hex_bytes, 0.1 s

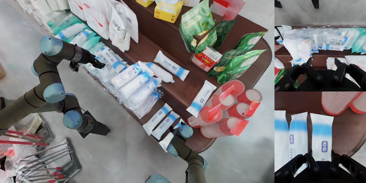R 246 1125 61, -1 100 0, 71 0 -71, 67. L -260 663 458, 33 87 35, -72 0 69, 88. Camera 1188, -4 93 36, 100 5 0

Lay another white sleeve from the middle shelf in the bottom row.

82A7DB829800800800B0C800800800800800800000
